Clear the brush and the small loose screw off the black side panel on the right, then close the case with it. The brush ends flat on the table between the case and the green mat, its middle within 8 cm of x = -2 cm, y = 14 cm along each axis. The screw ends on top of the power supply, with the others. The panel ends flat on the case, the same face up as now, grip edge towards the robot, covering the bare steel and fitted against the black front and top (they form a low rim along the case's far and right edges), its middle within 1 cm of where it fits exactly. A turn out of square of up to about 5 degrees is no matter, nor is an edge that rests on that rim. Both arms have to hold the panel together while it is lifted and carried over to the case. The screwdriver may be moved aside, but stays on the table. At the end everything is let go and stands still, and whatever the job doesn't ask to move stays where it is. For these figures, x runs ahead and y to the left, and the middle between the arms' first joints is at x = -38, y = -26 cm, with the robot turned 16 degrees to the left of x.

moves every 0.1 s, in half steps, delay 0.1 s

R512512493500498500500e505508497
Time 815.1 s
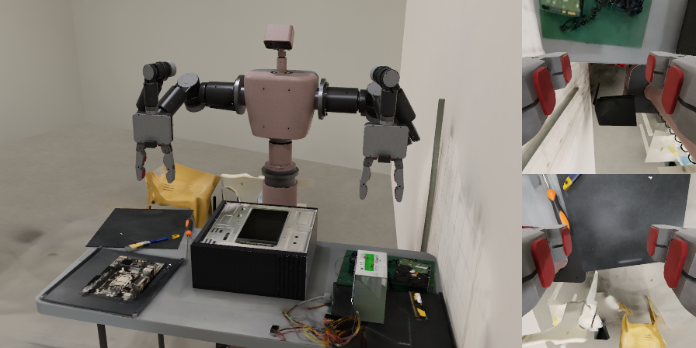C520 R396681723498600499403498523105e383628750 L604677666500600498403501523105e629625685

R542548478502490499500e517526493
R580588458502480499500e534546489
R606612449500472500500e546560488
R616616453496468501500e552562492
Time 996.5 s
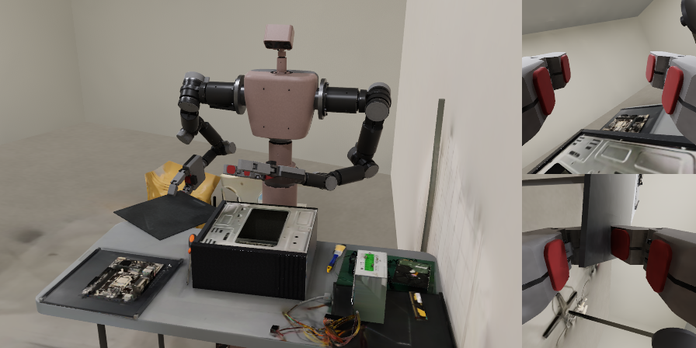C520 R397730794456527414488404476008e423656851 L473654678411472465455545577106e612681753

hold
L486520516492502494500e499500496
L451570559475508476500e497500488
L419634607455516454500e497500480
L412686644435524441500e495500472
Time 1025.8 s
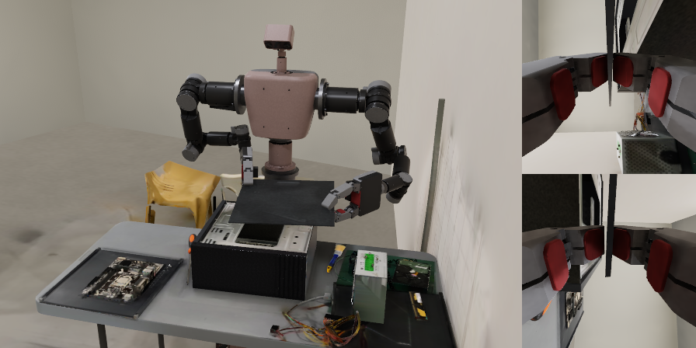C520 R488681698505504400500400496008e430672827 L553682647419504442504600502008e647671766

R505518495 L507518494
R505516495 L507516494500498500500
R505514495500498500500 L505514497
R503510495 L503510497
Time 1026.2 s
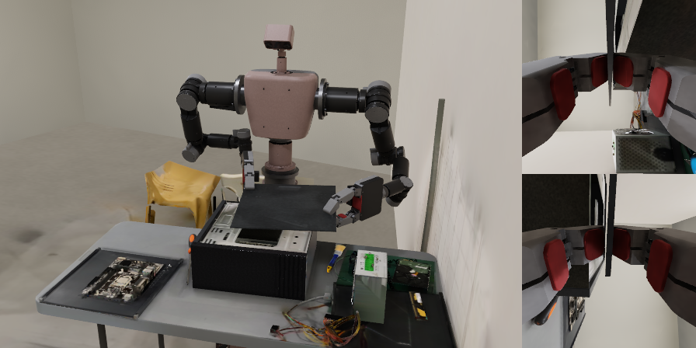C520 R489685698505504400500400496007e430673825 L554685646419504441504600502008e645671766

R499510498 L501510498
R500512500 L500512500
R500512500 L500512500
R500510500 L500510500
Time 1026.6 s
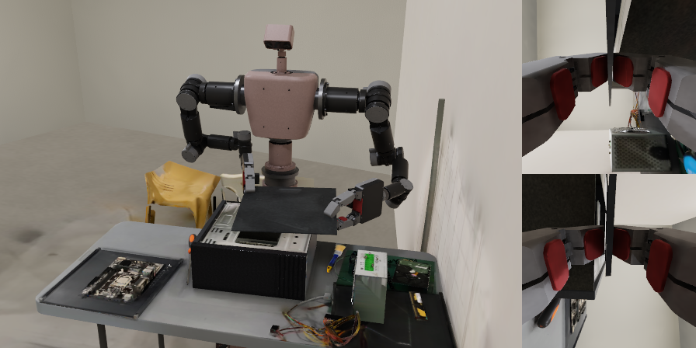C520 R489687697506504400500400496007e430673824 L554688646419504441504600502008e644672766

R502508499 L500508500
R502506499 L500506500
R500506500 L500506500
R500506500 L500506500
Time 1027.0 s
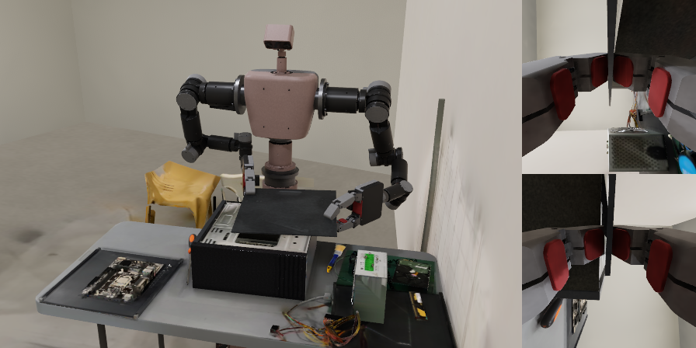C520 R489689697506504400500400496007e430674824 L554690646419504441504600501008e643672766

R499506498 L500506500
R500506500 L499506498
R500504500 L500504500
R500504500 L502504499
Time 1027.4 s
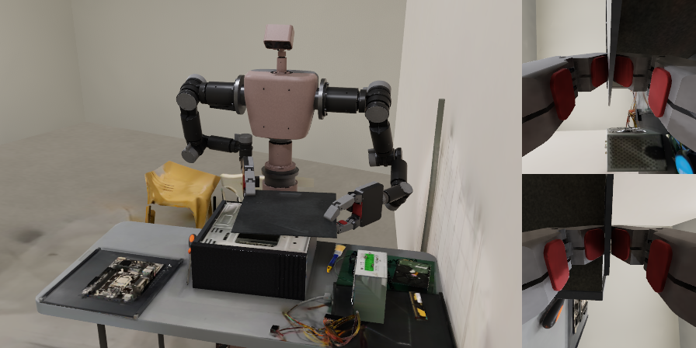C520 R489690697506504400500400496007e430674823 L555691646419504441504600501008e643672765

R500504500 L500504500
R500504500 L500504500
R499504498 L500504500
R500504500 L500504500
